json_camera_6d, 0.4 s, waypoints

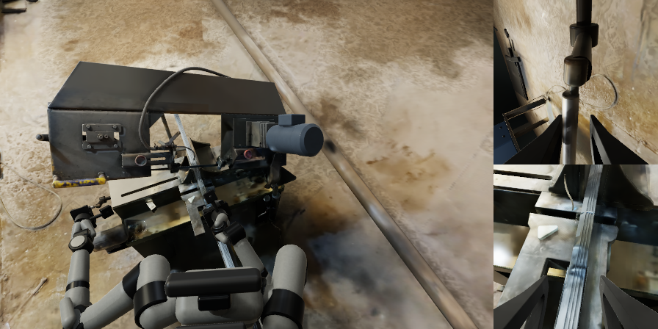R -148 170 1175, -44 -27 86, 85 -45 30, 44. L -680 194 1213, -39 -27 88, 19 91 36, 23. Camera 1725, 1 -55 -84
{"right": {"position": [-0.148, 0.170, 1.175], "rotation": [-0.301, -0.854, -0.424, 0.845, -0.445, 0.296], "gripper": 0.044}, "left": {"position": [-0.680, 0.194, 1.213], "rotation": [0.902, -0.308, 0.303, 0.191, 0.913, 0.360], "gripper": 0.023}}

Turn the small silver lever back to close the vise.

{"right": {"position": [-0.148, 0.170, 1.175], "rotation": [-0.301, -0.854, -0.424, 0.846, -0.445, 0.294], "gripper": 0.044}, "left": {"position": [-0.679, 0.246, 1.237], "rotation": [0.896, -0.328, 0.299, 0.237, 0.924, 0.301], "gripper": 0.022}}
